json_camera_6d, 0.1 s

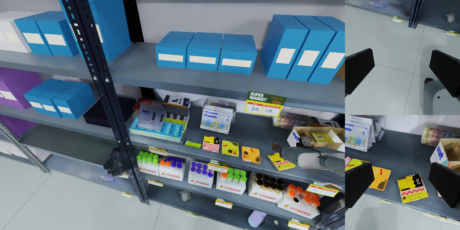R 458 126 658, 4 -5 100, 100 0 -4, 88. L -374 607 772, 3 39 92, 100 2 -4, 88. Base. Camera 679, -2 -75 -67
{"right": {"position": [0.458, 0.126, 0.658], "rotation": [-0.007, -0.999, -0.054, 0.999, -0.005, -0.040], "gripper": 0.088}, "left": {"position": [-0.374, 0.607, 0.772], "rotation": [0.033, -0.922, 0.385, 0.999, 0.017, -0.044], "gripper": 0.088}, "base": [0.000, 0.000, 0.000]}

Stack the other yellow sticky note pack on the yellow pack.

{"right": {"position": [0.457, 0.126, 0.660], "rotation": [-0.017, -0.998, -0.062, 1.000, -0.015, -0.027], "gripper": 0.088}, "left": {"position": [-0.375, 0.607, 0.771], "rotation": [0.033, -0.922, 0.386, 0.999, 0.017, -0.044], "gripper": 0.088}, "base": [0.000, 0.000, 0.000]}
